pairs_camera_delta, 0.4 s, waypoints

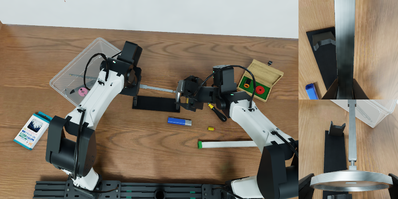R 114 -24 850, -76 -8 64, 17 -98 8, 76. L -57 -56 865, 14 10 99, 18 -98 7, 14. Camera 933, 2 -41 -91

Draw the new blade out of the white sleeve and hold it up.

R: position x=+17 y=+3 z=+0 rotation rx=+0.9 ry=+1.5 rz=+0.4 grip=-14 | L: position x=-8 y=-2 z=+1 rotation rx=+0.6 ry=-2.2 rz=-0.3 grip=-14
